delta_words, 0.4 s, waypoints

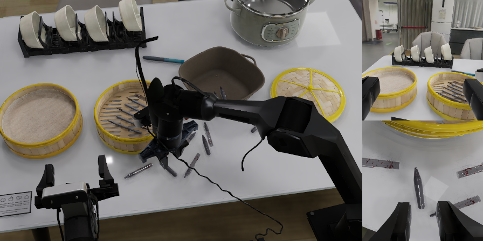R -21 908 559, -3 100 0, 77 2 63, 24. L -211 764 448, -19 -2 98, 98 -1 19, 90. Camera 966, 1 80 60, 100 -1 0

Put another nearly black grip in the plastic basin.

R left 2 down 21 near 3 ccw 4 tipright 1 open 1 L tipaway 0
